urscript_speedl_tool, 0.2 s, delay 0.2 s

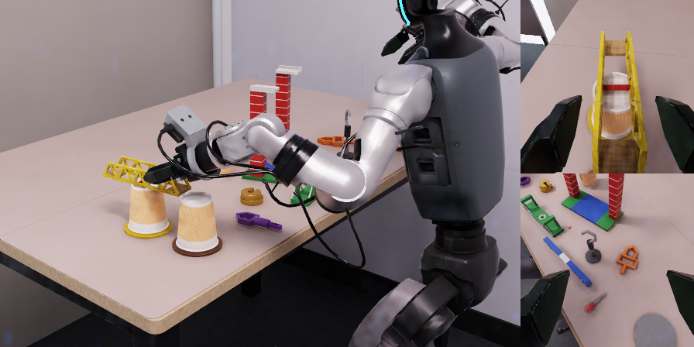R 299 356 1602, -77 59 -24, -28 1 96, 82. L -160 448 1136, -76 44 48, 52 -2 85, 63. Camera 564, 0 37 93, 100 -1 0

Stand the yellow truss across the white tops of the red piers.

speedl(in_tool([0.000, 0.000, 0.000, 0.00, 0.00, 0.00]), a=5) # right
rq_move(0) # right
speedl(in_tool([-0.010, 0.000, 0.018, 0.00, 0.00, 0.00]), a=5) # left
rq_move(61) # left
